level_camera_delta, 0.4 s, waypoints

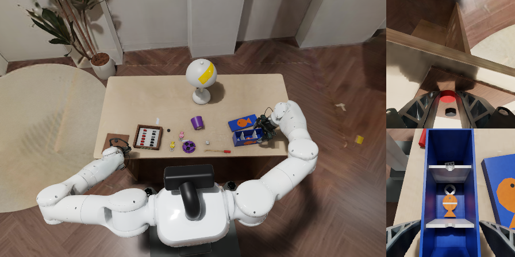R 353 1187 595, -37 93 -4, -14 -1 99, 79. L -425 1235 527, -21 82 54, -93 1 -38, 18. Camera 1251, 0 88 47, 100 0 0

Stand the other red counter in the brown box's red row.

R499500501499499500470 L500500500500500500490
